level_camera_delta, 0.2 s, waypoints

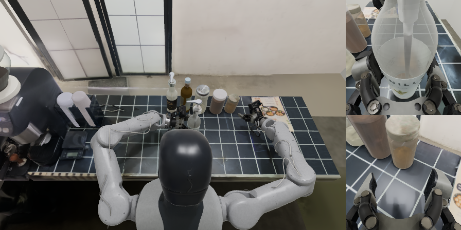R 469 1008 730, -46 38 80, 87 0 50, 90. L 137 974 604, 99 16 -1, 0 -1 -100, 80. Camera 1117, 1 82 57, 100 -1 0

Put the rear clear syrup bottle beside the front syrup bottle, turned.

R500500500500499500501 L500477502501500498489
